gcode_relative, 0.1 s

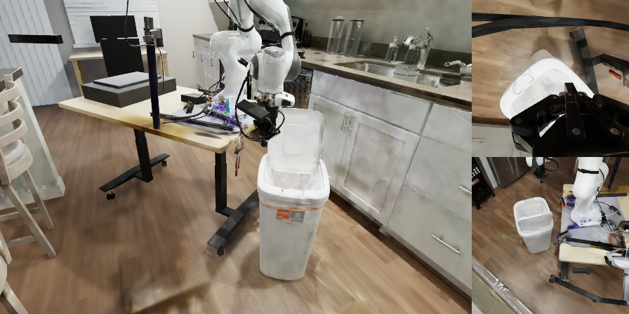R 311 -307 -134, -8 6 -100, -92 38 10, 0. Camera 689 -1147 314, -45 75 -49, 86 52 0

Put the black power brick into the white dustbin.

G91 G1 X-13.6 Y-0.4 Z12.8 A-0.5 B-0.1 C-4.2 S0.2
